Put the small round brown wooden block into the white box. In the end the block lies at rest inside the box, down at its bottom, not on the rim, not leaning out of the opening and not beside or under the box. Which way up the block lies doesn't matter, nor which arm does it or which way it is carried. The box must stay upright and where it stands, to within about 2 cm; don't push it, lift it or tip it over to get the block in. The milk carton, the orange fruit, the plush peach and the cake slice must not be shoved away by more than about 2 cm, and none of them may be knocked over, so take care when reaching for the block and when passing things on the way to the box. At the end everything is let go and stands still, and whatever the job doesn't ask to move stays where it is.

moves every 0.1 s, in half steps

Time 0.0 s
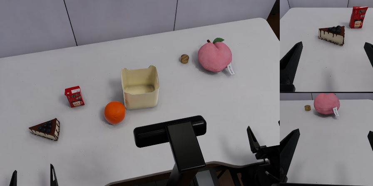C558 R589689343481502598598503519094 L427693311480504598598500520094

R493494513493498505463
R488490528484494507463
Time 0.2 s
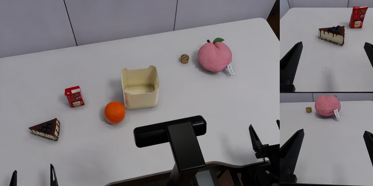C558 R588687344480501598598506520072 L427693311480504598598500520094

R480490551472494508475
R467494564463490510494
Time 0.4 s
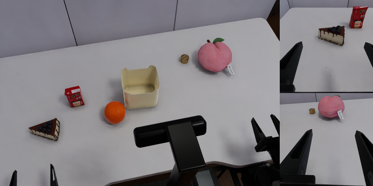C558 R586684348477506597597511522057 L427693311480504598598500520094

R479506549469496503500
R477504554469500503500
